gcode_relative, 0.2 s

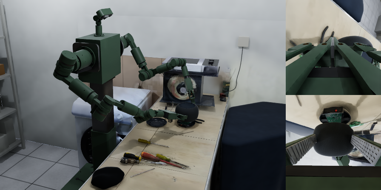R 563 84 96, 35 87 -35, -93 38 0, 85. L 626 238 109, 37 -33 -87, 26 -86 44, 0. Camera 951 -1736 920, -32 88 -34, 94 35 0

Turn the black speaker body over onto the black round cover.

T1 G91 G1 X0.7 Y1.5 Z-0.8
T2 G91 G1 X0.9 Y1.5 Z-1.1 A-0.2 B0.4 C0.3 S0.0
